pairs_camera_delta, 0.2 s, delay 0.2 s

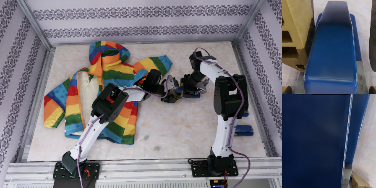R 220 -12 1061, -32 51 80, 3 85 -52, 41. L 196 -8 1084, 93 14 34, 5 87 -50, 59. Camera 953, -1 -49 -87

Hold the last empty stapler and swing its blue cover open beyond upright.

R: position x=-4 y=-8 z=-9 rotation rx=+1.5 ry=-1.0 rz=+0.7 grip=-1 | L: position x=-1 y=+3 z=+3 rotation rx=-0.4 ry=-0.6 rz=+0.3 grip=-14
